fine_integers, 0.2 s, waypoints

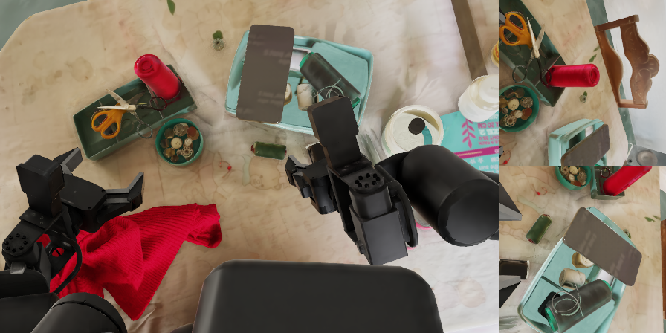R 273 12 131, 46 36 -81, 44 -88 -14, 56. L 253 321 126, 77 -24 -59, -29 -96 2, 107. Camera 138 -2 864, 15 14 -98, 8 -99 -13
27261,1153,13107,-26994,-5771,-7914,5559,25260,32109,12648,26475,-3739,13444,10660

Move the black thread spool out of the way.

27054,-828,6767,-29419,-5805,-6405,5479,25260,32109,12648,26475,-3740,13444,10660
